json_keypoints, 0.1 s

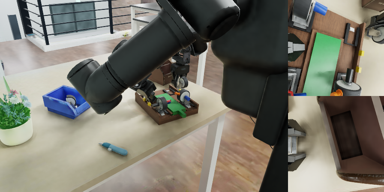R 449 -208 12, -1 1 -100, -20 -98 -1, 36. L 361 45 45, 4 -50 -86, -100 -7 -1, 0. Camera -322 627 551, 69 -54 -47, -62 -79 0
{"right": {"points": [449.8, -208.5, 132.1, 454.8, -180.3, 12.2, 443.5, -234.9, 11.9]}, "left": {"points": [356.0, 105.4, 149.1, 351.1, 44.6, 45.3, 371.1, 46.0, 45.4]}}

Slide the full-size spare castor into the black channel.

{"right": {"points": [445.5, -207.9, 129.7, 448.5, -183.5, 9.9, 439.1, -229.9, 9.6]}, "left": {"points": [354.5, 106.5, 145.6, 348.9, 46.4, 41.4, 368.9, 47.8, 41.4]}}
